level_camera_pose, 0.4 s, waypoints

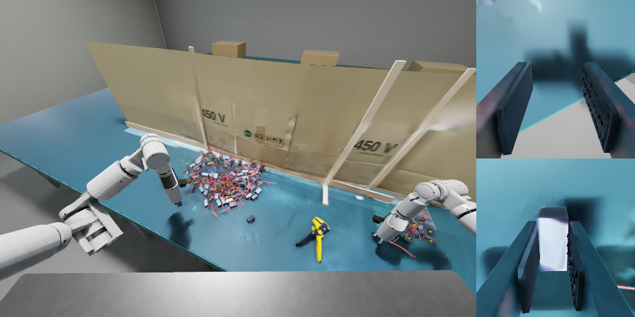R 621 744 290, 5 100 -6, 80 -1 60, 16. L -261 612 393, 0 100 1, 54 1 -84, 33. Base. Camera 768, 0 68 73, 100 0 0
R655686323505600494580499560016 L435653348500600501554501416033 B500500500

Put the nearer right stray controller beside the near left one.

R655677323505600494580499560000 L435653348500600501554501416034
